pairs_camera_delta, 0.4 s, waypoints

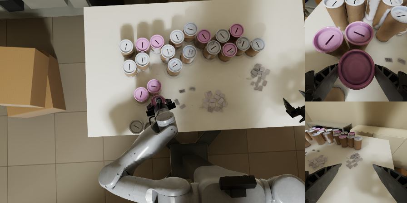R 652 -26 1310, -35 -70 62, 91 -42 4, 82. L 28 7 1415, -16 -38 91, 95 -32 3, 70. Camera 1490, 0 -9 -100

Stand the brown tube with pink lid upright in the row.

R: position x=-115 y=-19 z=-25 rotation rx=-7.6 ry=-24.5 rz=-3.2 | L: position x=+57 y=-20 z=-98 rotation rx=+6.5 ry=+16.4 rz=+3.9 grip=-11
